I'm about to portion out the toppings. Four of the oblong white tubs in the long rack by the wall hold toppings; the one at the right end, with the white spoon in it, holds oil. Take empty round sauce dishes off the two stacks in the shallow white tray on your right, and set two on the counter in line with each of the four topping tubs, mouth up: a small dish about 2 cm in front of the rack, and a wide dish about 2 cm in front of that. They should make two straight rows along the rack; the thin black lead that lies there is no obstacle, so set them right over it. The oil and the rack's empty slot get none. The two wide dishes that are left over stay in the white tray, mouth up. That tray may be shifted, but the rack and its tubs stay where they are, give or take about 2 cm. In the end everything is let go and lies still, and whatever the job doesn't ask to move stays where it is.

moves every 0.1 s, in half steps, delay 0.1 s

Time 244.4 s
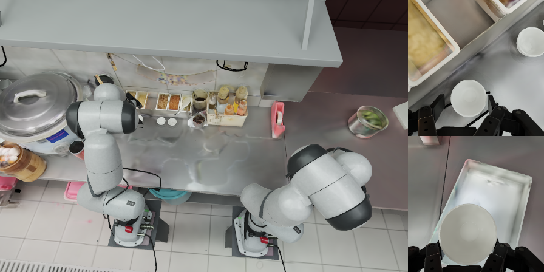C562 R645784336503590543600500494065e574636286 L394800437521595522572500430070e415655348

L500498490
L500500490
L500500494
hold
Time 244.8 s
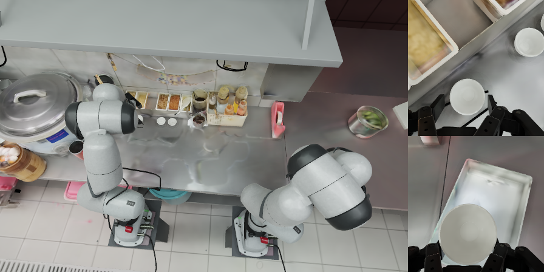C562 R645784336503590543600500494065e574636286 L394799436521595522572500431070e415655347

hold
hold
hold
R494500508 L500500500498500502460
R489500517 L500500500498500502460
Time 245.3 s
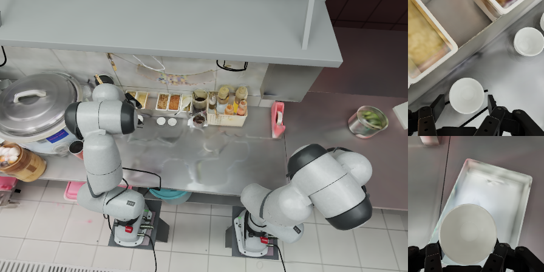C562 R645784336503590543600500494065e575636286 L394799436521595521572500431069e415655347

R474502541500494500490 L500500500500500500460
R461504564500490500490 L500500502500502500460
R457504572500490500490 L502500502500502500460
R453506578498486500490 L502490502500502500460
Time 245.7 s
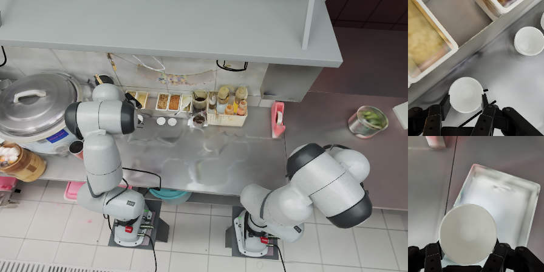C562 R641784342500590543600500499065e574636287 L394799436521596521572500431051e415654346

R455508578498486498490 L500482502500500500460
R455508578498486498490 L500456502
R454508580498484498490 L500436500
R456510580498484498490 L476442499500492496490
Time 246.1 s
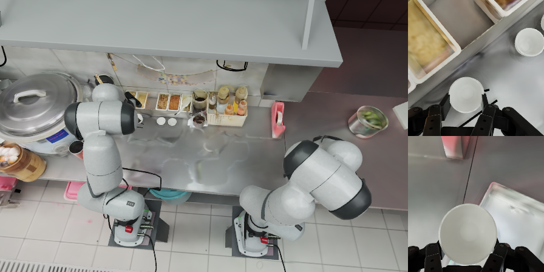C562 R633785354495590543599501510065e574636291 L393796437519596521572501431051e415653345

R456510580498484498490 L452456498500486496490
R456510582498484498490 L432482495498480496490
R454510582498484498490 L422504497498478496490
R454510584498484498490 L432524499498480496490
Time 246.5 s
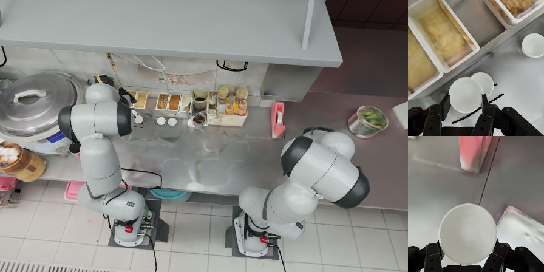C562 R625785366490590542598500522065e574637296 L386790437517596524577502436051e413651342

R454510584498486498490 L442540505498482496490
R446510581498486500490 L464552510498486496490
R439510575498486500490 L483560517500492496490
R437510569498486500490 L495562524
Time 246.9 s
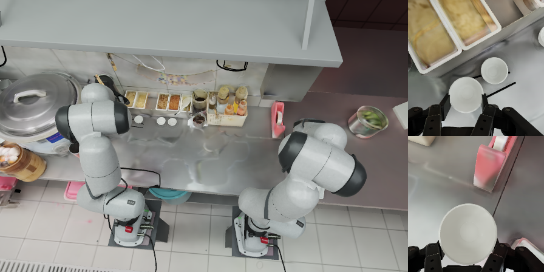C562 R617786378485590541594500534065e575638302 L377793434516596523582500443051e411652344

R426508553498486498490 L497554526
R418506540498486498490 L495544526
R411504528498486498490 L493536524
R409502520498486498490 L493526524
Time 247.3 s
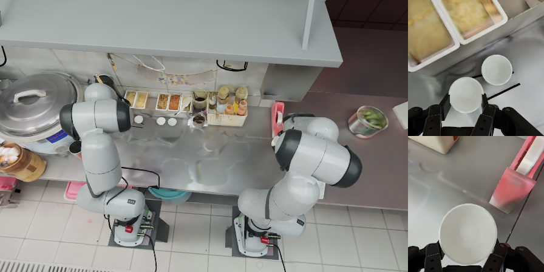C562 R606787387480590539589501545065e573639306 L377798434517596522583499444051e410655347

R406500512498486498490 L493520524
R404500506498486498490 L493518522
R402498502498486498490 L493516522
R402496500500486496490 L495516522
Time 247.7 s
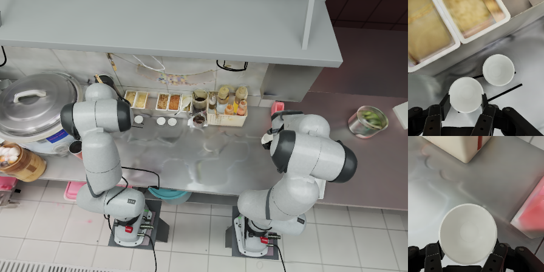C562 R592788391475590535583501555065e571639307 L377799435517596522583499444051e410656348

R404494498500486496490 L495516520
R404492498500486496490 L495512516504500500519
R406492498500486496490 L494506510502500500519
R406490498502486496490 L494486502500500500519
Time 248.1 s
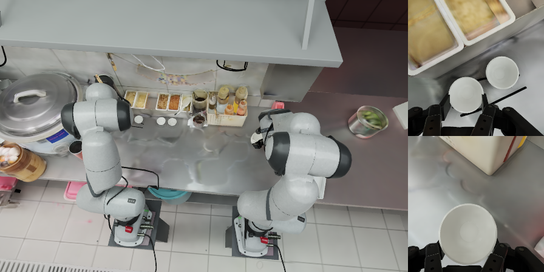C562 R576789393471590532576502564065e567639308 L377801437517596524583499444054e410657349

R406490498502486496490 L494468496500500500513
R406490498500486496490 L493446480500510500500
R408490498500486496490 L492426464500520500500
R410492500500486496490 L496412450498528498500
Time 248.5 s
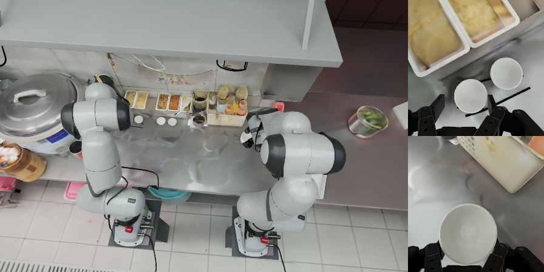C562 R561788394468590529569501573065e564639308 L375799438516596525582501443070e409656349

R410492502502486496490 L503414432496536496519
R410492506502484496490 L506420420496540496519
R408494510500484498490 L511436423496534496516
R408496512500486498490 L513452429496528496507
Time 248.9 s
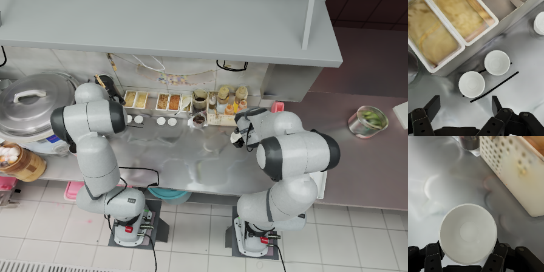C562 R547788394465590525560501580065e561639308 L372788434519596522572502430085e407651342

R408500512500488496490 L515468443496518496500
R406502512500492496490 L516480455496512496500
R407504514498496496490 L514488461496508496500
R407504514 L512490465494506496500
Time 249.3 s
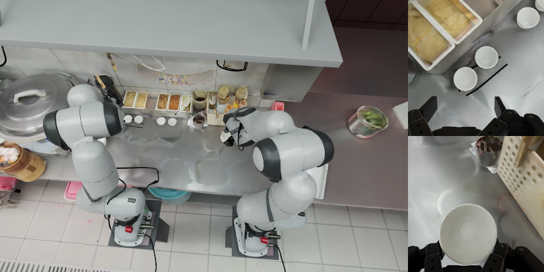C562 R532787396462590523552501585065e558640310 L373785430521595521566502425089e406648337

R407504516 L511490467494504496500
R409504516 L511488469496504496500
R407504516 L507488476
R405506518500506498490 L505490482
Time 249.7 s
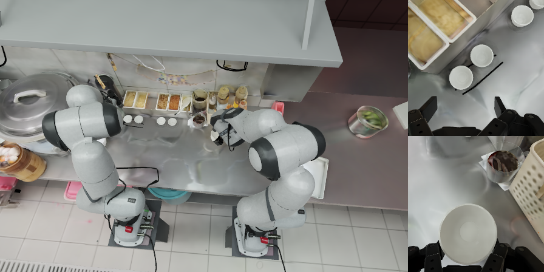C562 R518787398462590521551501586065e555641313 L374784428522596519564501423089e406647336

R405506518502506498490 L504494490
R405506520502506498490 L502498496
R403506520500506498490
R403504520500506498490 L500504504
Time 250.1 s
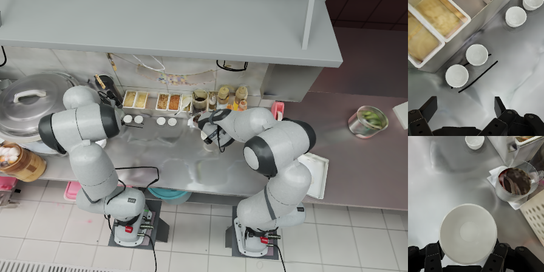C562 R503787399463590521550501586065e551644317 L374783426523595519564500423089e405645334

R403504522500506498490 L500504504
R405504524502506498490 L500504504
R407504526502508498490 L500504504
R405506528502508500490 L500504504
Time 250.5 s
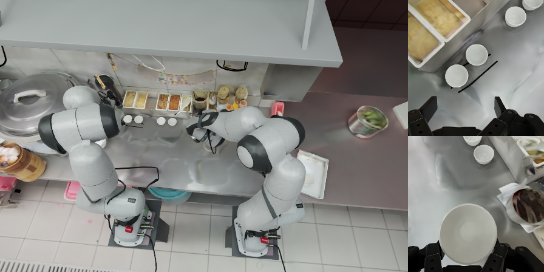C562 R489788402463591520550501587065e547646321 L374783426523595519564500423089e405645334

R405506528502508500490 L498504504
R405506530502506500490 L498504504
R403508532502506500490 L496504504
R401508532502506500490 L496504504
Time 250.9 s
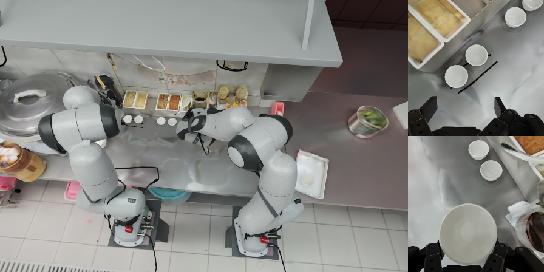C562 R475788405464591521550500587065e540650324 L375783426524595519564500423089e406645334

R401508530500508502490 L496504504
R399512529500506502490 L496502504
R403514526498506502490 L496502504
R417514524 L496500506
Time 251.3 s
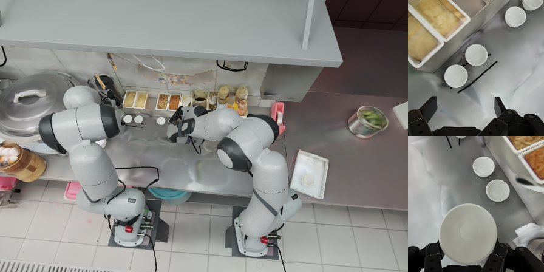C562 R461789408464591522551499586065e532655326 L375783426523595519564499423089e406646334

R433522519 L496500506
R447528516 L498500504
R462526512
R474528507
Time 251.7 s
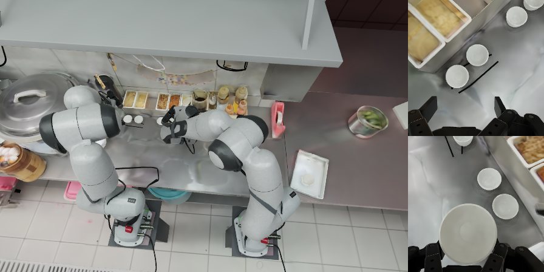C562 R452792411464591522551499586065e526659328 L374783426523595519564500423089e406646334

R480526505
R484522503
R486516501
R486514501
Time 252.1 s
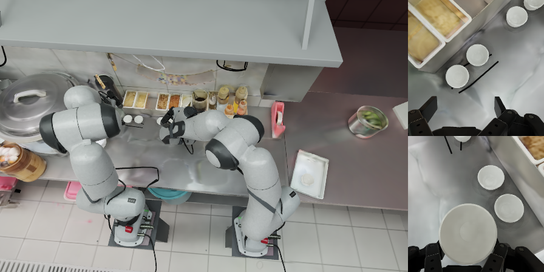C562 R451797412465591521551500586065e524663330 L374783426523595519564500423089e406646334

R486512501
R486512501
R486510501
R486510501
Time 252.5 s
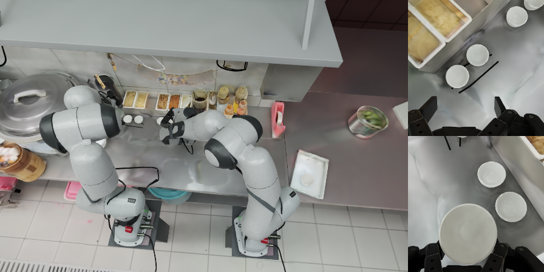C562 R451799412465591521551500586065e523664331 L374783426523595519564500423089e406646334

R486504501
R486500501
R486498499
R486496499
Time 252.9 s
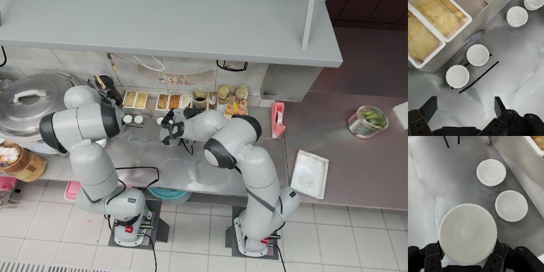C562 R451800412465591521551500586065e522665331 L374783426523595519564500423089e406646334

R486496499
R488498499
R492498498
hold
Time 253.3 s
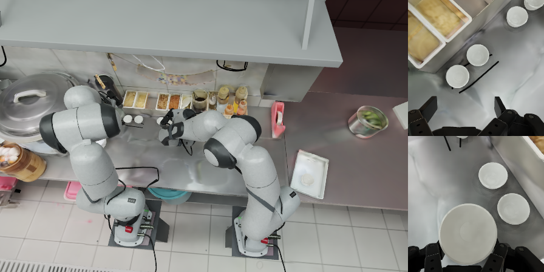C562 R450800412464591522552500586065e522665332 L374783426523595519564500423089e406646334

hold
hold
hold
hold
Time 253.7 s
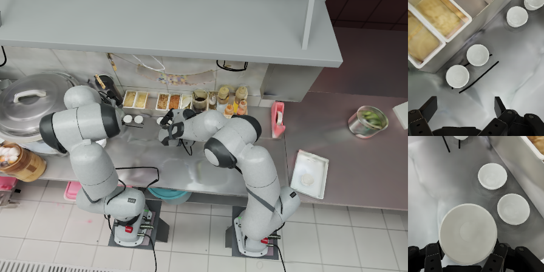C562 R449800412464591522553501585065e523665332 L374783426523595519564500423089e406646334

hold
R500500500500500500524
R500500500500500500524
R504492498500500500524
R508484496500500500517
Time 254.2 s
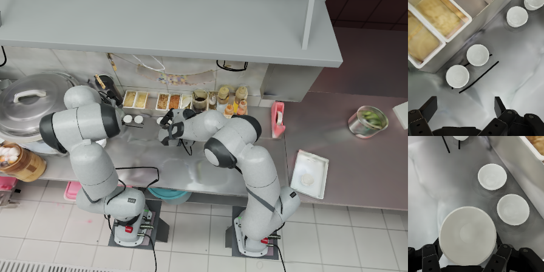C562 R449800412464591522553500585076e523665332 L374783426523595519564500423089e406646334

R517464487500500498509 L502500498
R527444481 L506500498
R541424472 L522500495
R554414464 L538500492
